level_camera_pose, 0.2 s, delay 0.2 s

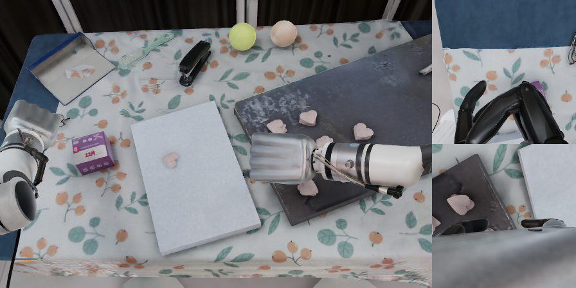R 57 665 326, -2 99 14, -100 -3 7, 45, tips -14 92 126, -24 130 141, -27 82 85, -45 82 84, -55 84 61. L -387 635 366, -12 99 -13, 6 13 99, 54, tips 32 86 125, 48 131 135, 39 81 78, 58 80 75, 65 81 52. Camera 740, -6 86 51, 100 7 0
R514666331498599514400497507045t500500500i500500500m500500500r500500500l500500500 L403659341488599487506513599054t500500500i500500500m500500500r500500500l500500500

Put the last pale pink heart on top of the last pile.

R499668336498599514400498503044 L403659341488598487506513599055t500501499
